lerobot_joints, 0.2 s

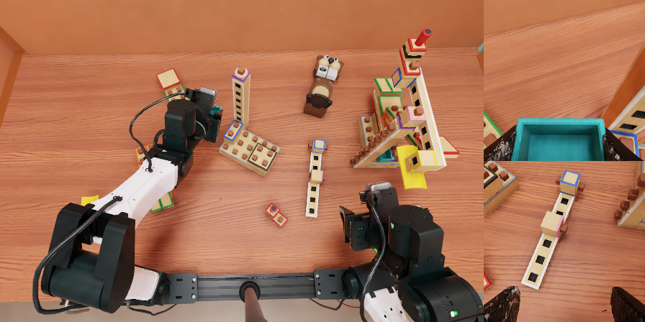R joints 12 24 39 -63 2 2, 163 -221 183, 67 10 -73, 15 -99 1, 57. L joints -16 96 50 15 6 2, 445 107 134, 80 -32 -51, -37 -93 1, 51. Camera 60 34 796, 34 -1 -94, -3 -100 0
{"right_j1.pos": 12.1, "right_j2.pos": 24.2, "right_j3.pos": 39.2, "right_j4.pos": -62.6, "right_j5.pos": 2.1, "right_j6.pos": 1.6, "right_grip.pos": 59, "left_j1.pos": -15.7, "left_j2.pos": 95.7, "left_j3.pos": 49.9, "left_j4.pos": 14.9, "left_j5.pos": 5.5, "left_j6.pos": 2.5, "left_grip.pos": 53}

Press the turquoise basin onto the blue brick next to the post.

{"right_j1.pos": 12.1, "right_j2.pos": 24.2, "right_j3.pos": 39.2, "right_j4.pos": -62.6, "right_j5.pos": 2.1, "right_j6.pos": 1.6, "right_grip.pos": 60, "left_j1.pos": -18.9, "left_j2.pos": 93.2, "left_j3.pos": 49.3, "left_j4.pos": 13.6, "left_j5.pos": 7.6, "left_j6.pos": 3.6, "left_grip.pos": 11}
